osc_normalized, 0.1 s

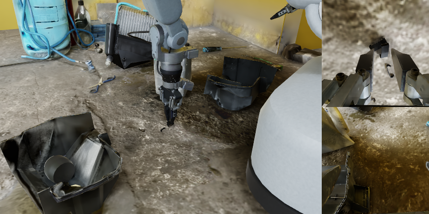R 260 -460 287, 79 13 -61, 15 -99 -2, 101. L 355 78 22, 0 0 -100, -95 31 0, 22. Camera -142 735 527, 55 -68 -48, -77 -64 0

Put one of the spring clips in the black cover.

[0.000, 0.000, 0.000, 0.000, 0.000, 0.000, -1.00, -0.001, 0.000, -0.003, -0.002, 0.001, 0.004, 0.58]
